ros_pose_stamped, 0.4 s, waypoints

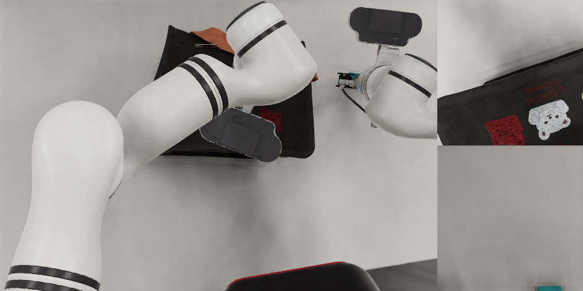R 434 -241 39, 37 -12 -92, -30 -95 1, 34. L 416 -38 162, 24 -2 -97, 52 85 11, 22. Camera 100 59 1038, 26 -4 -97, -17 -99 0
right_pose: {position: {x: 0.4338, y: -0.2406, z: 0.0388}, orientation: {x: 0.969, y: -0.147, z: 0.194, w: 0.033}}
right_gripper: {position: 0.0340}
left_pose: {position: {x: 0.4157, y: -0.0378, z: 0.1623}, orientation: {x: 0.275, y: 0.954, z: 0.022, w: 0.119}}
left_gripper: {position: 0.0224}

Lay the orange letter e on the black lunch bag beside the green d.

right_pose: {position: {x: 0.4461, y: -0.2400, z: 0.0263}, orientation: {x: 0.972, y: -0.142, z: 0.187, w: 0.026}}
right_gripper: {position: 0.0347}
left_pose: {position: {x: 0.4160, y: -0.0370, z: 0.1524}, orientation: {x: 0.276, y: 0.953, z: 0.023, w: 0.121}}
left_gripper: {position: 0.0000}
